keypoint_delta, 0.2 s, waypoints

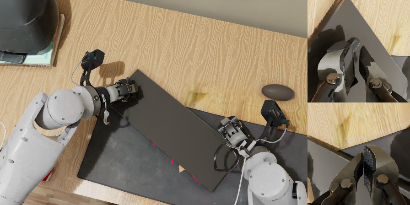R 191 824 188, -24 63 74, 61 69 -39, 0. L -55 827 282, 63 64 44, 70 -71 4, 0. Camera 873, 0 96 28, 100 0 0

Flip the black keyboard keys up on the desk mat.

R500498477532500508529500505 L492500536506499491506498494
